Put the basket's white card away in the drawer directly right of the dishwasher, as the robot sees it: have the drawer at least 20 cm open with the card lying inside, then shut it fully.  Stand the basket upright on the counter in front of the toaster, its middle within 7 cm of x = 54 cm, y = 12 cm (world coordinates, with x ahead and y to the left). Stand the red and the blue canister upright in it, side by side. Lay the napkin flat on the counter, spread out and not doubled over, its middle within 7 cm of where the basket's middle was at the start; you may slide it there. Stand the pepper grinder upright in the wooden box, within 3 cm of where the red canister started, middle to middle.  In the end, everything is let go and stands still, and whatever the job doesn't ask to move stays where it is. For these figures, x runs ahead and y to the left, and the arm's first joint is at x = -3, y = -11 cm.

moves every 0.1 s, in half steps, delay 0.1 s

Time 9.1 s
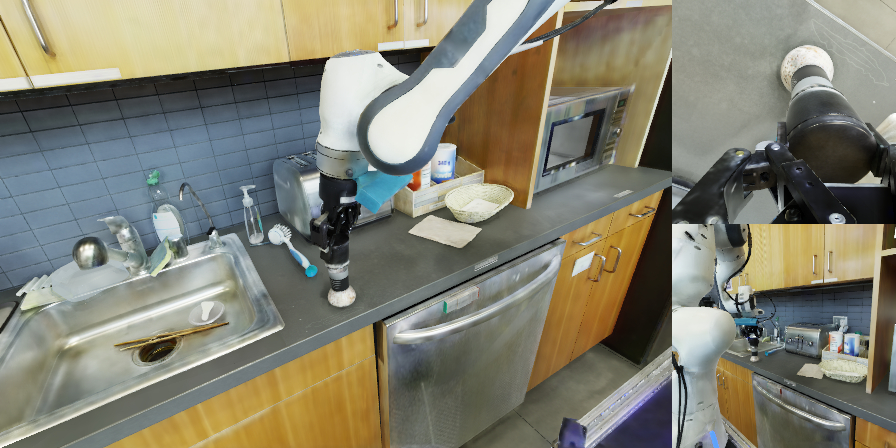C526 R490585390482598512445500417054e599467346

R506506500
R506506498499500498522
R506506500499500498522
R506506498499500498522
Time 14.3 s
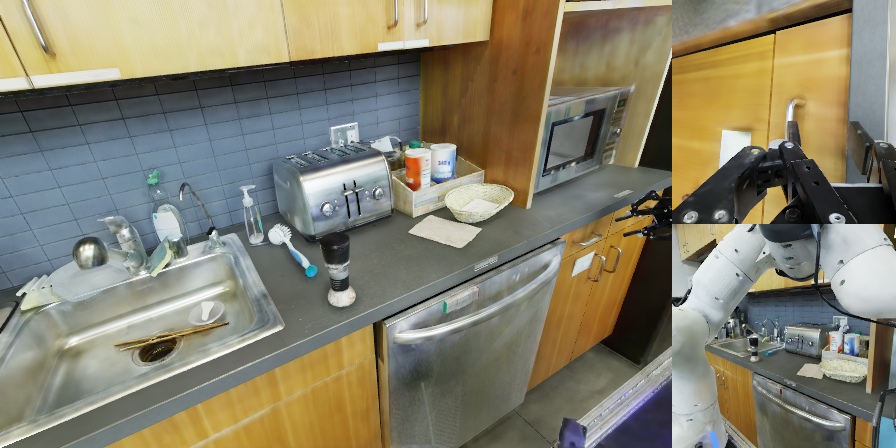C526 R688625452431553550473418550040e663495388

R540542539507506506500
R517526530
R509514524
R507510519
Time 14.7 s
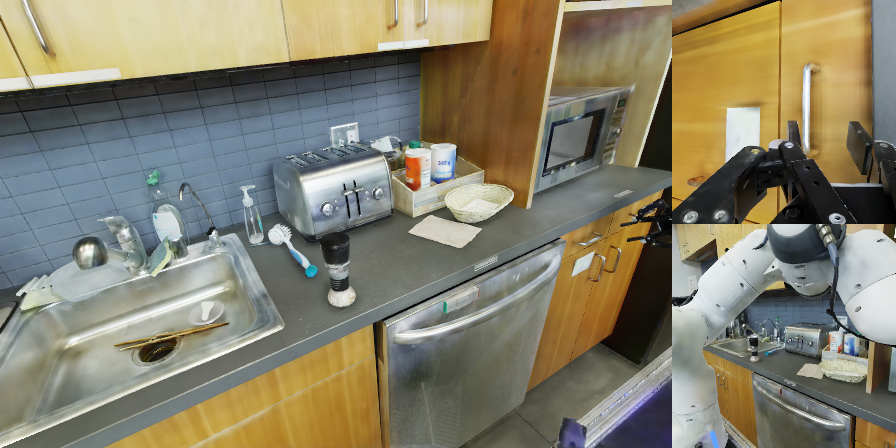C526 R692629455431550552476416548040e668503390

R507512514
R505514509
R504512505
R503508501
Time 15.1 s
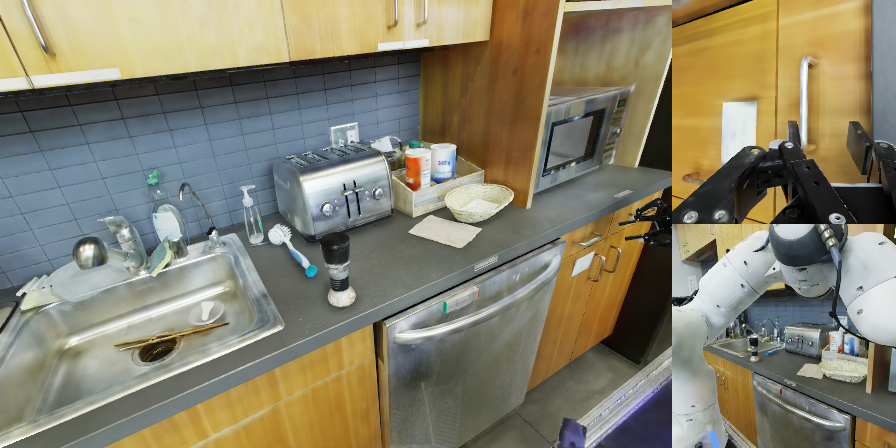C526 R692630457431550553476415548040e668504390

hold
hold
R502496499
R502496499
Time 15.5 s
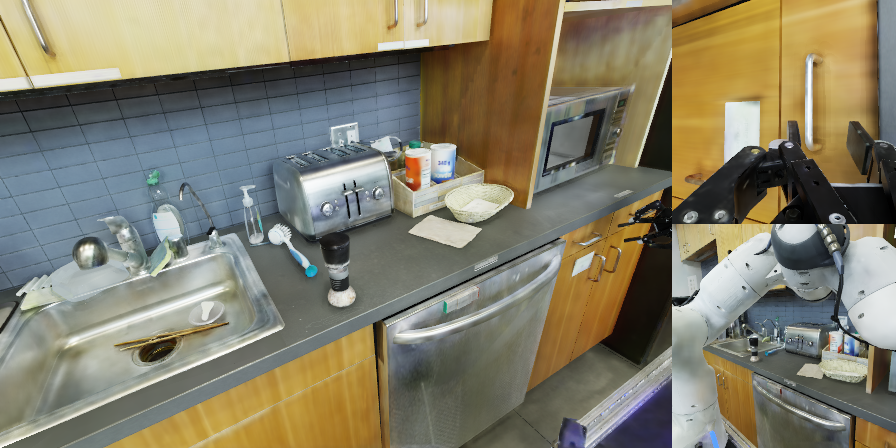C526 R693631457431549553476416548040e669506391

R501496497
R501498497
R501498497
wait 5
R479512512
R461528527
R441544541500500500493
R427562550499500498493
R431570551499500496492
R441570548498500494500
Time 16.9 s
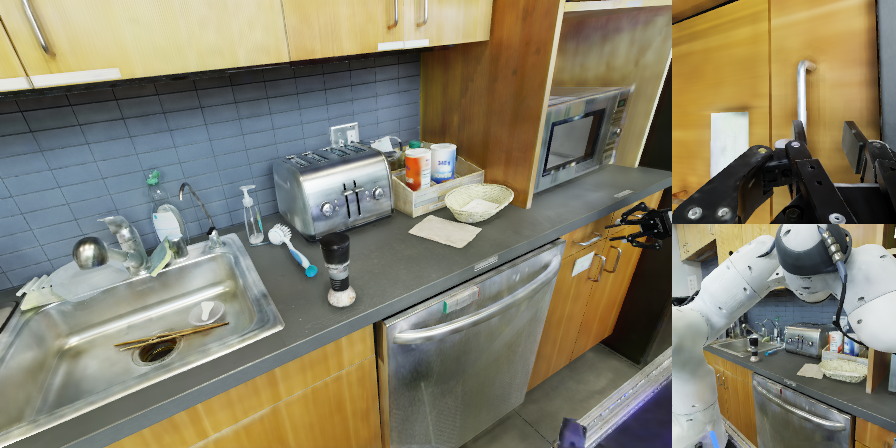C526 R685634462430547554479414547033e667507393

R465554532499498492500
R486538520499498492500
R502524512499500492470
R508518510501500491470
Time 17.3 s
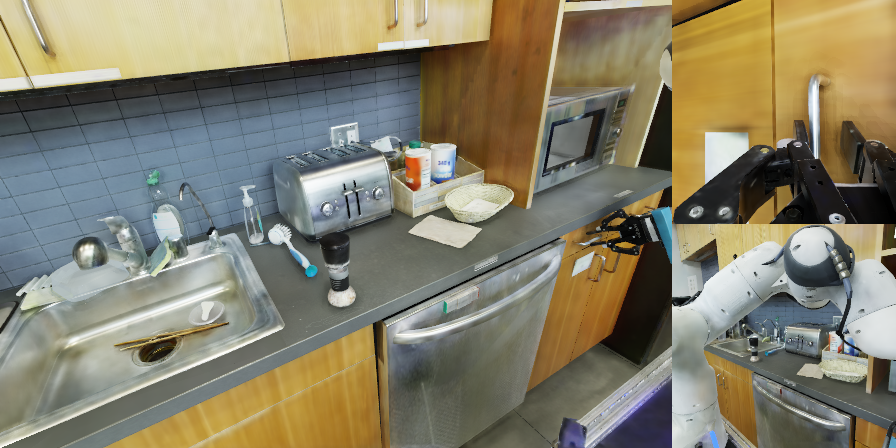C526 R678639466429547553479415548029e665511395

R507518508499500492472
R505516509502500493482
R504508511502500495492
R504508511502500495492
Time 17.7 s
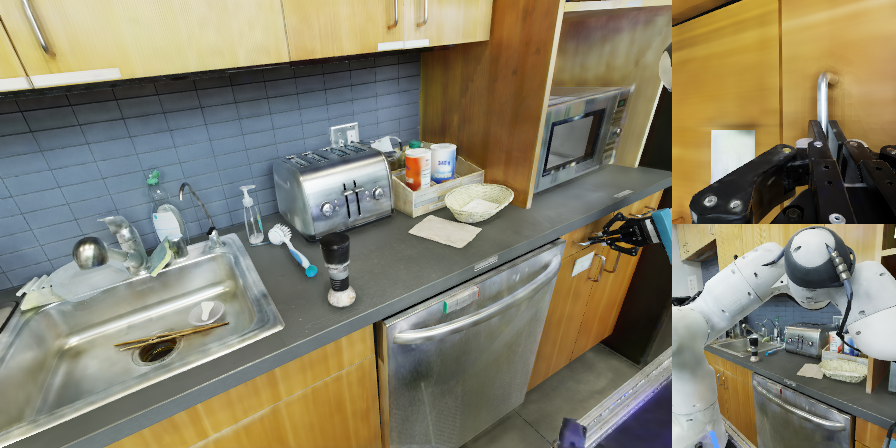C526 R679641466430548553478415548008e665511395

R504508511500500496492
R504508511
R504508511
R504508511
R504508511
R516508486
R530508461
R551508419
R573508375
R592508338
R604508319498502494492
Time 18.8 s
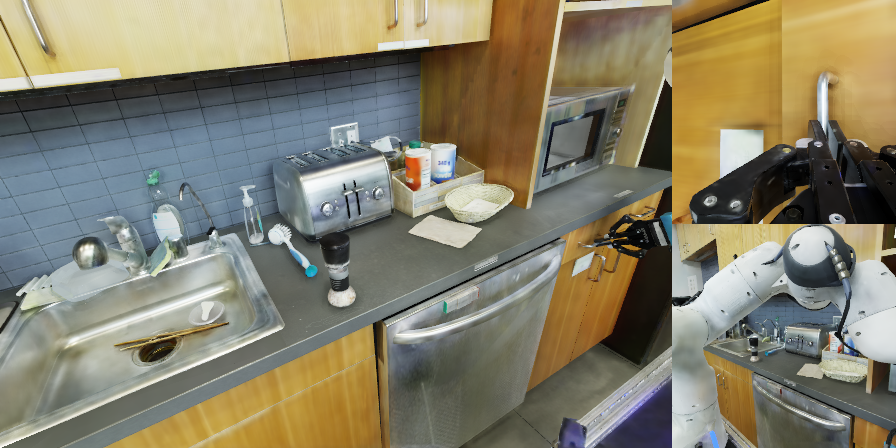C526 R682641459429547553478414547008e667511394

R606508314498504494492
R604506321497504492492
R599506331497504492492
R597506341497504492492
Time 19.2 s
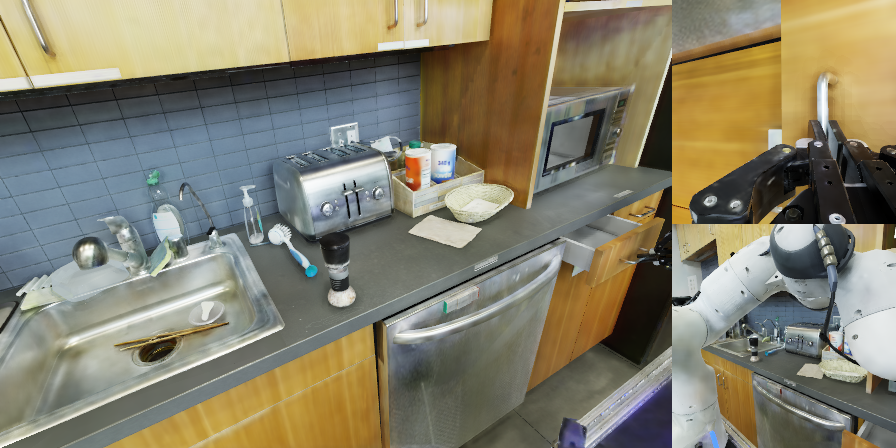C526 R695641432429546553479414546008e677510388

R584506369497502492492
R571506393497502492492
R552506432498502494492
R537506463
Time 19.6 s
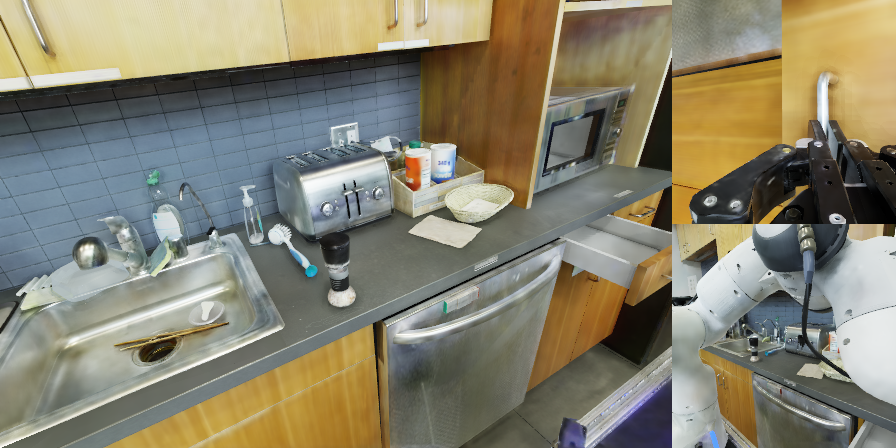C526 R703641417430547554478414547008e683510383

R528506483
R523506492
R523506494
R523506494
R523506494
R523506494
R523506494498500494524
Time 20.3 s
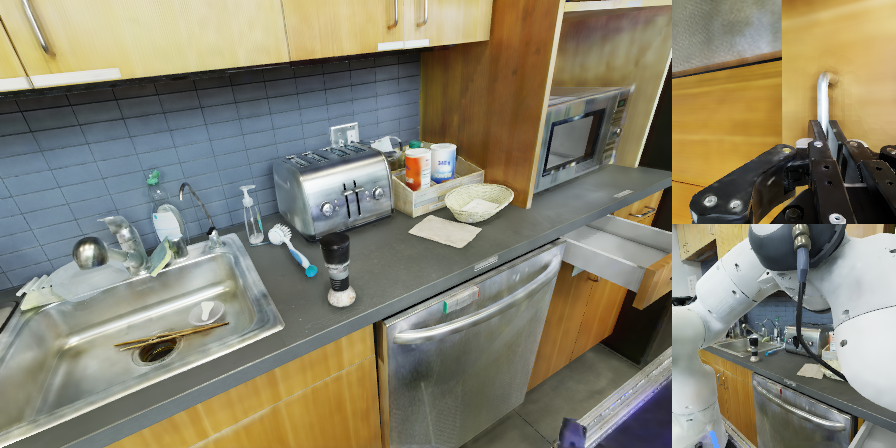C526 R704641414430547554478414547008e684510382

R523506494498500494524
R523506494499500496524
R512506493499500498514
R504508492
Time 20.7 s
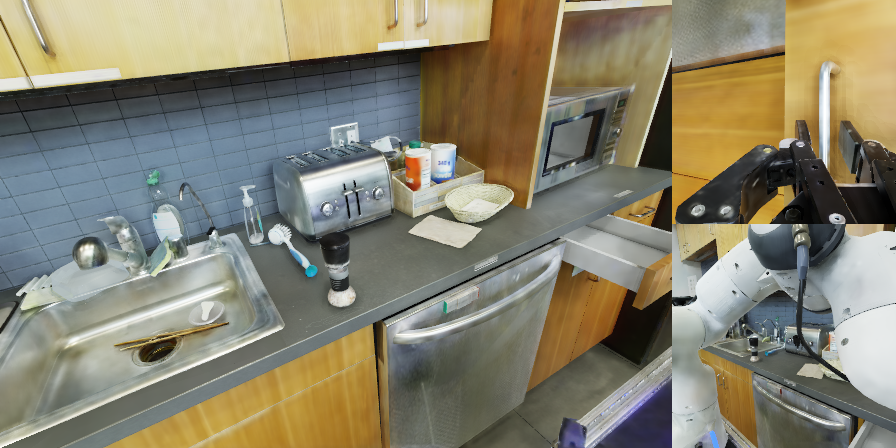C526 R707641414432549554477415547030e684510382

R498506494
R494504496
R496500500
R496498501
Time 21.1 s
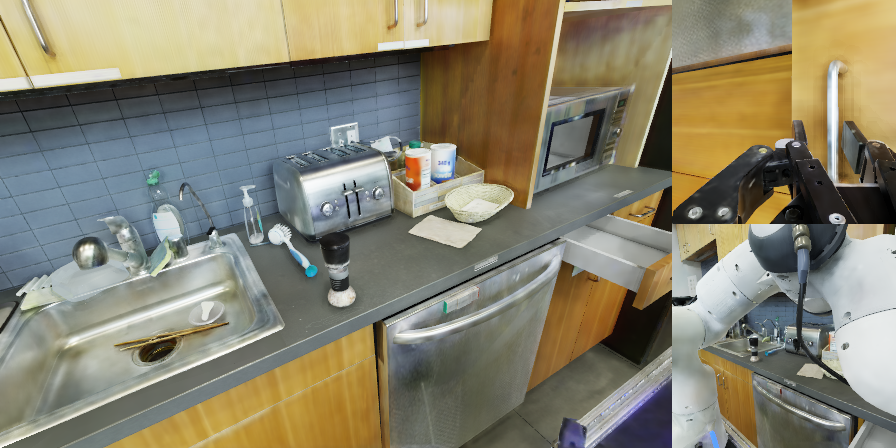C526 R707642413432549554477415548032e685511382

R496496501
R496496501
R496496501
R516476486
R534454470
R530418461493498498508
R518384457486496497508
R474356476476494494514
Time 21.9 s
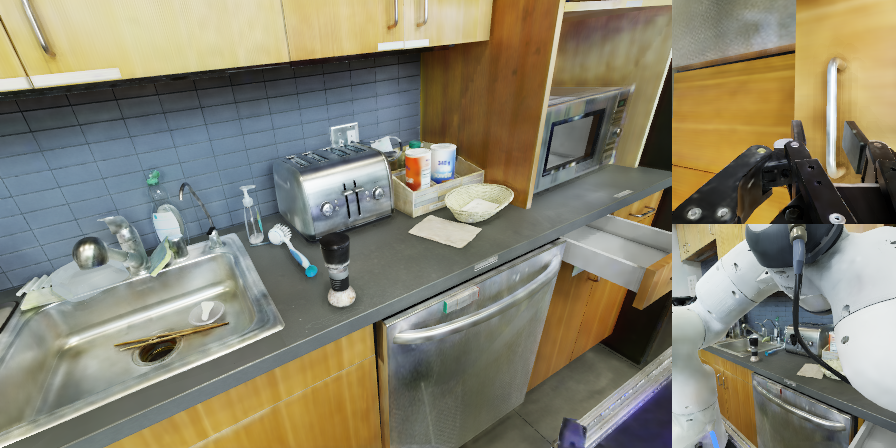C526 R712637409432552552474417550041e682506381

R430342494471494491508
R375352519469492486517
R336370535471492479511
R311388542473492478518
